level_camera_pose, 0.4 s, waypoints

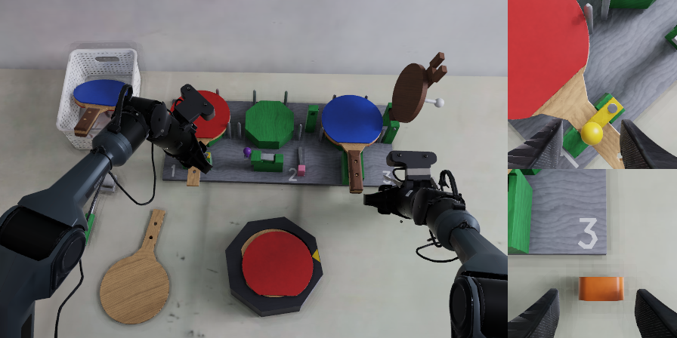R 286 896 403, 2 88 48, 100 0 -4, 55. L -122 863 494, 25 93 25, 68 2 -73, 45. Camera 946, 0 89 46, 100 0 0
R571724351502588548600500496055 L470716373525593525568502427045

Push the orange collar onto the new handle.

R573731354502589546600500496056 L470716373525593525568502427046
